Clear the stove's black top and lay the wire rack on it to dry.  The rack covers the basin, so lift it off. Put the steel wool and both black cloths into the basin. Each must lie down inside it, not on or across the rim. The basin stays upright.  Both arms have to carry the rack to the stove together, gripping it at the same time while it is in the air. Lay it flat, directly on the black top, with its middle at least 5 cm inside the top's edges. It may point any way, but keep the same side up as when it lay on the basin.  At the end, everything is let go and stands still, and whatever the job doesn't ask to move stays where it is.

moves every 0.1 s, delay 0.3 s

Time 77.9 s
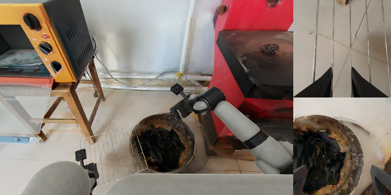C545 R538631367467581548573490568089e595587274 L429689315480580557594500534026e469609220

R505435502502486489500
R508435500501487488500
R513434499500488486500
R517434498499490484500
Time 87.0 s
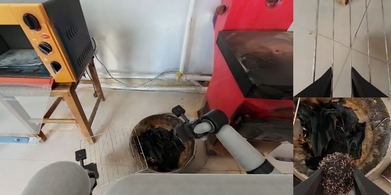C545 R539656337474590535586506550036e589601253 L429689315479580557594500534026e469609220

R493555497497508502490e470512495
R487551510499504502490
R486540517
R485527520503500501490
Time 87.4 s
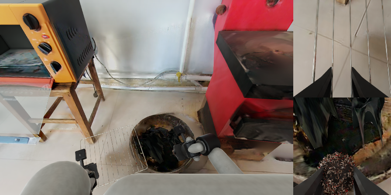C545 R539681327476592530593513533036e579607245 L429689315479580557594500534026e469609220

R488522517
R489520516
R492511511502500501529
R494502510502500501529
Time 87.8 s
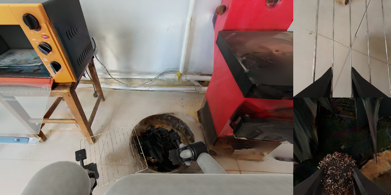C545 R535696332477593530594513532036e572609250 L429689315479580557594500534026e469609220

R497498508502500501526
R498497508502500501507
R499498505
R500499504
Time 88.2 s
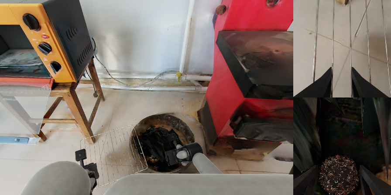C545 R534700333476592530594514532060e570609254 L429689315479580557594500534026e469609220

R500499505
R499499505
R500499504
R500499502
hold
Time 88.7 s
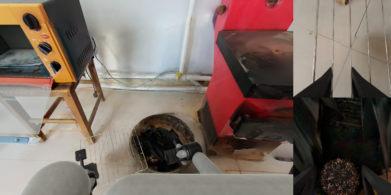C545 R533700334476592530594514532063e569608254 L429689315479580557594500534026e469609220

hold
hold
R504486495
R508471490
R508461483500500501500
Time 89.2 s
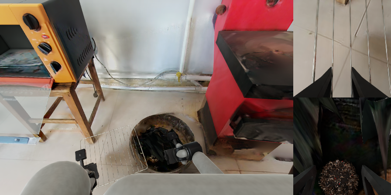C545 R533699334476592531594514532063e570608253 L429689315479580557594500534026e469609220

R508463474
R484473469500501507460
R463481472503503512460e484506460
R449491473504504516470e474506462
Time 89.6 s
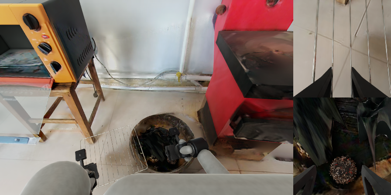C545 R533683332473590533593516533063e573609246 L429689315479580557594500534026e469609220

R442497474504504517490
R448496482504502515500
R459496486503502512500
R481499493502501505500
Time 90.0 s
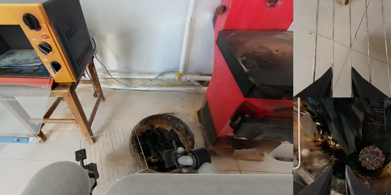C545 R520678323461583539591529530018e570610234 L429689315479580557594500534026e469609220

R492501495
R498502497
R499502498
R498502498
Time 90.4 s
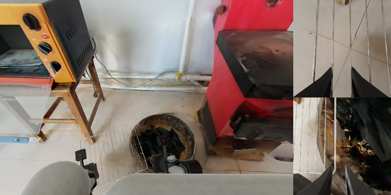C545 R507676320451575544587539530018e565610228 L429689315479580557594500534026e469609220

R498502498
R498501498
hold
hold
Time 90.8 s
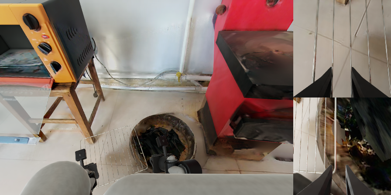C545 R507676320451576544587539530018e565610228 L429689315479580557594500534026e469609220

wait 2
R495505507496498502500
R489510513491496504500
R488511520490495505500
R488507525491496505500
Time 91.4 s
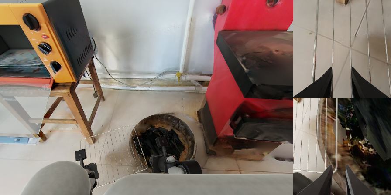C545 R506677319450576542586540530018e564611231 L429689315479580557594500534026e469609220

R492510519493498503500
R491510513496499502500
R492511508
R494513507
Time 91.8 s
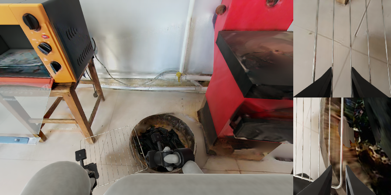C545 R500682325443577528582549531018e561611242 L429689315479580557594500534026e469609220

R494511509
R493510510
R496506508
R500502505
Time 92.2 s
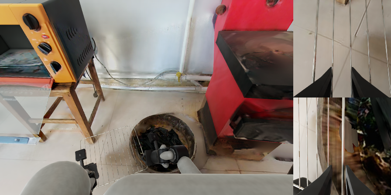C545 R496686326442577526581551530018e558611247 L429689315479580557594500534026e469609220

R502501502500501500481
R502501502500501500481
R501500502500500500493
R501500503
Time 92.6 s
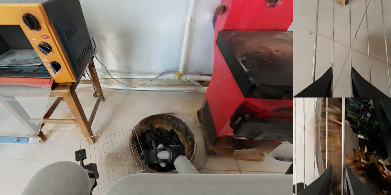C545 R494688328442577526581550530013e556610250 L429689315479580557594500534026e469609220

hold
hold
hold
hold
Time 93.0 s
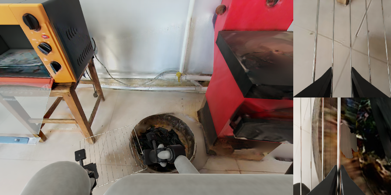C545 R495689328443578526581550530005e556611250 L429689315479580557594500534026e469609220

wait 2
R501488501 L501490500
R501477501 L501478500
R510474500500501501496 L508472504
R517478497499502500496 L516478501499501500490
R532482496498502500496 L532485500497502499490
R543484496497503500496 L544488503497503499490
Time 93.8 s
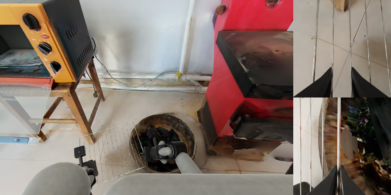C545 R496681331442577528581550530005e558611248 L429680318479578559594500533026e470609218

R548483500498504500496 L549486511498504498490e520504502
R545483503498505500496 L545484516498505499490e519505508
R539483509499506500495 L537483527499506499490
R534482514500508500496 L533483536500508499490
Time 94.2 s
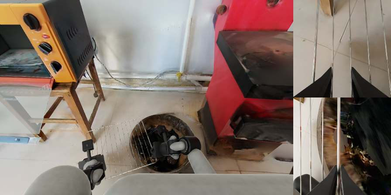C545 R512673330445578528583550525005e563611244 L445673320482580557596501529026e473609218

R525482519501509500496 L524481545501509501490
R520484520501510501496 L520483548502510501490
R514486520501510501496 L516483550502510501490e494504541
R512484522501510501496 L515482551502511501490e495502543
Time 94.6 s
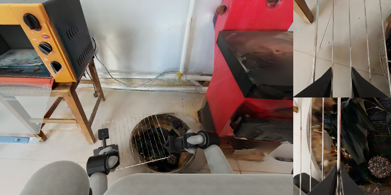C545 R526666336448579534585550515005e565611243 L459667333489581558598500519026e475611226

R510486520501508501496 L513485543502509500490
R509487518501507501496 L512487537502507500490
R504494508500504501496 L507494520501504500490
R501498501 L503498508
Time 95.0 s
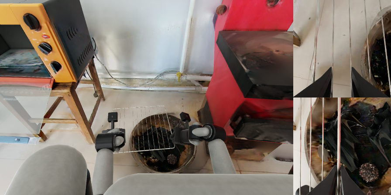C545 R531662343452578541587550506005e560612246 L464661348495579560600501507026e473612238

R499501497
R499501497 L500502500
R499501497 L500502499
R499501497
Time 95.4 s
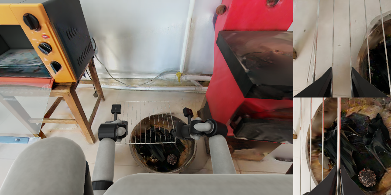C545 R533659347454577544587550502005e558611248 L466659356498579562600501502026e471611245

R499501498
R500501498
hold
hold
hold
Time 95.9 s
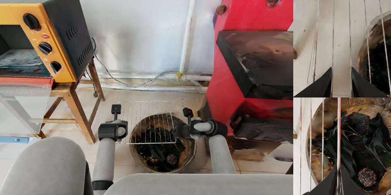C545 R533659347454577544587550502005e558611248 L467659356498579562600501502026e471611245

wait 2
R499494500e501494500 L500494500e500494501
R500487500e501487500 L500487500e500487501
R500481500e500481500 L500481500e500480501
R499479500e500478500 L500479500e500478501
R499478500e501478500 L500478500e500478501
R500479500e501478500 L501478500e500478501
R500479501e500478500 L500478500e500478501
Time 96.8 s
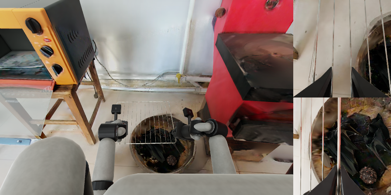C545 R533659347454578544587550501005e558611248 L467659356498579562600501502026e471611245

R499478501e500478500 L500478500e500478501
R500478501e500478500 L501478500e500478501
R500479500e501478500 L500478500e500478501
R500479500e501478500 L500477501e500478501
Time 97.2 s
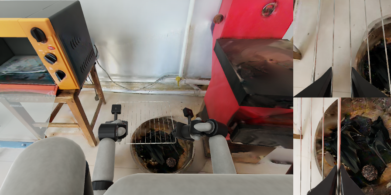C545 R533659347455578544587550501005e558611248 L467659356498579562600501502026e471611245

R500478501e500478500 L500478500e500478501
R499478501e500478500 L501478500e500478501
R499478500e500478500 L501478500e500478501
R500479500e501478500 L500478500e500478501
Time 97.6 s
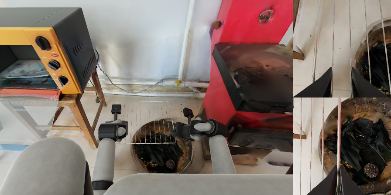C545 R533659347454578544587550501005e558611248 L467659356498579562600501502026e471611245

R500479500e501478500 L500478500e500478501
R500478501e500478500 L500478500e500478501
R500478501e500478500 L500478500e500478501
R499478500e500478500 L500478500e500478501
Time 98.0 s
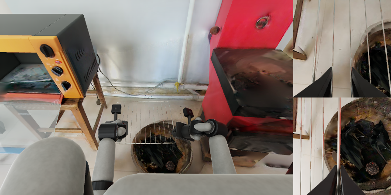C545 R533659347454578544587550501005e558611248 L467659356498579562600501502026e471611245

R500479500e501478500 L501478500e500478501
R500478501e501478500 L500478500e500478501
R500478501e500478500 L500478500e500478501
R499478501e500478500 L500478500e500478501
